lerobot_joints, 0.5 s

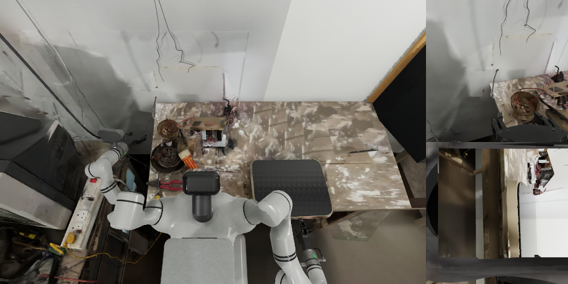R joints -58 105 -70 -46 -44 -84 -45, 19 -436 67, 87 -2 -49, 49 0 87, 65. L joints -10 -114 43 114 129 90 -153, 425 338 222, 79 -19 -58, -23 -97 1, 66. Camera -200 -32 1267, 49 0 -87, 0 -100 0
{"right_j1.pos": -57.6, "right_j2.pos": 105.3, "right_j3.pos": -70.1, "right_j4.pos": -46.0, "right_j5.pos": -43.9, "right_j6.pos": -83.8, "right_j7.pos": -45.2, "right_grip.pos": 98, "left_j1.pos": -10.3, "left_j2.pos": -114.0, "left_j3.pos": 42.5, "left_j4.pos": 113.9, "left_j5.pos": 129.5, "left_j6.pos": 90.0, "left_j7.pos": -153.1, "left_grip.pos": 100}

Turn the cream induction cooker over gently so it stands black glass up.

{"right_j1.pos": -57.6, "right_j2.pos": 104.8, "right_j3.pos": -70.1, "right_j4.pos": -44.6, "right_j5.pos": -43.9, "right_j6.pos": -84.9, "right_j7.pos": -45.8, "right_grip.pos": 100, "left_j1.pos": -10.3, "left_j2.pos": -114.0, "left_j3.pos": 42.5, "left_j4.pos": 113.9, "left_j5.pos": 129.5, "left_j6.pos": 90.0, "left_j7.pos": -153.1, "left_grip.pos": 100}
